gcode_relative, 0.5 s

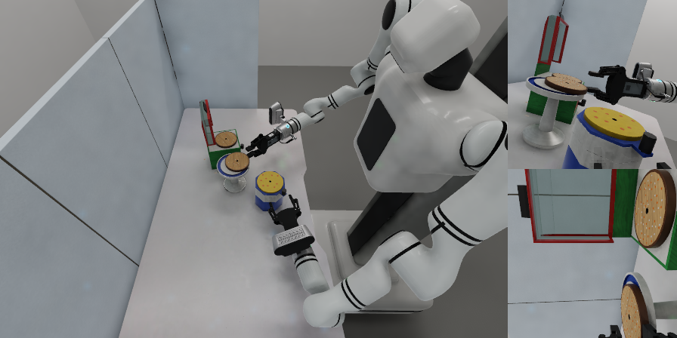R 393 -137 138, 80 60 -8, -6 -5 -100, 29. L 287 43 89, 22 -96 -19, -92 -27 28, 62. Camera 375 431 730, 0 -64 -77, -100 -1 0

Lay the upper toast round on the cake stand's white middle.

T1 G91 G1 X8.0 Y6.5 Z-0.1 A0.0 B0.0 C0.0 S29.5
